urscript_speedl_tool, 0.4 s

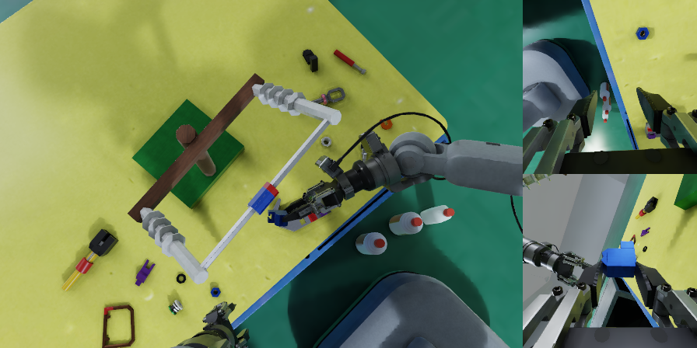R 50 808 68, -89 7 -45, -11 93 36, 38. L -44 814 -135, 22 97 13, -46 -1 89, 46. Camera 957, 0 98 19, 100 0 0

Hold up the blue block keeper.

speedl(in_tool([-0.001, -0.016, -0.030, 0.09, 0.03, 0.18]), a=5) # right
rq_move(255) # right
speedl(in_tool([0.000, 0.000, 0.000, 0.00, 0.00, 0.00]), a=5) # left
rq_move(139) # left
